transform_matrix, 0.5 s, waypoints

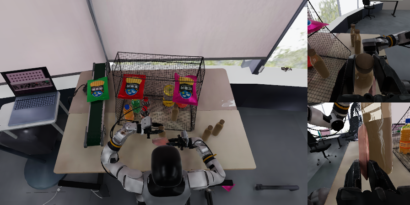R 231 -36 128, 1 100 3, 99 -1 -17, 10. L 260 0 255, 6 -98 -19, -100 -6 0, 26. Camera -156 47 1129, 55 -1 -83, -4 -100 -1
right matrix: 0.166 0.986 0.014 0.231 -0.036 -0.008 0.999 -0.036 0.985 -0.167 0.034 0.128; gripper: 0.010
left matrix: 0.008 -0.998 0.064 0.260 -0.194 -0.064 -0.979 0.000 0.981 -0.004 -0.195 0.255; gripper: 0.026

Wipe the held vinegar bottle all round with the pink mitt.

right matrix: 0.156 0.985 0.071 0.217 -0.013 -0.070 0.997 -0.023 0.988 -0.157 0.002 0.066; gripper: 0.000
left matrix: 0.008 -1.000 0.017 0.270 -0.177 -0.018 -0.984 0.015 0.984 0.005 -0.177 0.258; gripper: 0.000
